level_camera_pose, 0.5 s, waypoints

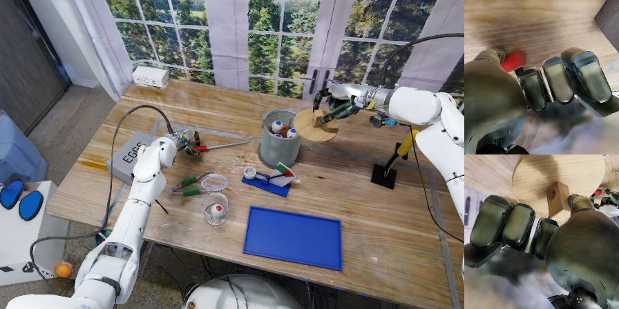R 248 628 606, -47 89 -1, 0 -1 -100, 25, tips -31 -148 240, -31 -187 242, -13 -141 144, 13 -141 142, 25 -150 134. L -123 885 681, 30 95 7, -26 1 97, 19, tips -34 152 235, -35 184 235, -10 148 141, 10 148 135, 28 157 124. Camera 895, 0 80 60, 100 0 0
R562657402453589499500499400025t500500500i500500500m500500500r500500500l500500500 L469721420530595507474501597019t500500500i500500500m500500500r500500500l500500500

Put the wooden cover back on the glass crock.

R543658419452588500500500400000 L469721420530595507474501597000
